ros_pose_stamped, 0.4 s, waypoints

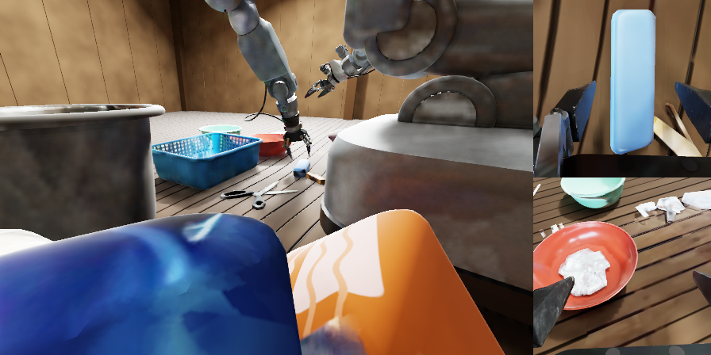R 382 -437 292, 80 -15 -58, -19 -98 -1, 101. L 296 -191 69, -9 -37 -92, -93 -31 21, 70. Camera -153 670 330, 55 -76 -35, -81 -59 0
right_pose: {position: {x: 0.3823, y: -0.4375, z: 0.2923}, orientation: {x: 0.886, y: -0.085, z: 0.455, w: 0.039}}
right_gripper: {position: 0.1014}
left_pose: {position: {x: 0.2961, y: -0.1911, z: 0.0687}, orientation: {x: 0.806, y: -0.559, z: 0.072, w: 0.181}}
left_gripper: {position: 0.0704}

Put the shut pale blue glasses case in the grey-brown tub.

right_pose: {position: {x: 0.3825, y: -0.4376, z: 0.2926}, orientation: {x: 0.885, y: -0.085, z: 0.455, w: 0.039}}
left_pose: {position: {x: 0.2928, y: -0.1859, z: 0.0562}, orientation: {x: 0.805, y: -0.562, z: 0.105, w: 0.161}}
left_gripper: {position: 0.0707}
